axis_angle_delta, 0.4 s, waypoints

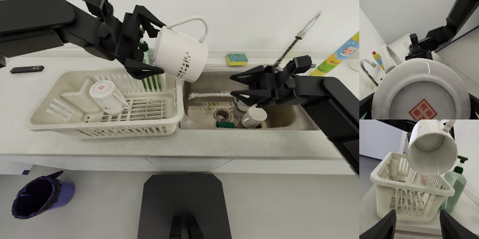R 464 -136 184, 9 99 6, 96 -10 27, 47. L 490 56 266, -27 -96 -4, -85 26 -46, 91. Base. Camera 220 24 413, 51 -1 -86, -2 -100 0

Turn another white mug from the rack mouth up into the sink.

right position: -0.3 2.3 1.9; rotation: 0.91 -0.33 0.24 5.4; gripper: 4.9
left position: 0.4 -1.3 0.3; rotation: -0.98 0.15 0.11 5.8; gripper: 5.0
base: 0.0 0.0 0.0
